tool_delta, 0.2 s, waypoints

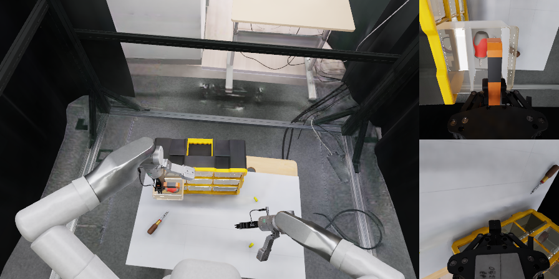R 153 1200 244, -58 81 9, -81 -56 -16, 0. L -157 1008 359, 6 100 -1, -2 0 -100, 16. Camera 1346, 2 87 49, 100 -2 0

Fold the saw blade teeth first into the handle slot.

R500500500499500500500 L500500500500501500484
